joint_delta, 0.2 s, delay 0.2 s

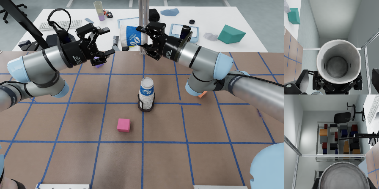R joints 93 -66 102 -215 -34 89, 630 14 430, 51 86 -2, 0 -2 -100, 61. L joints -77 -110 -108 39 17 -91, 606 116 428, 51 -86 0, 0 0 100, 88. Camera 201 0 734, 49 0 -87, 1 -100 0

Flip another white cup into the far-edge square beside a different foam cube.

R491508504472524519499
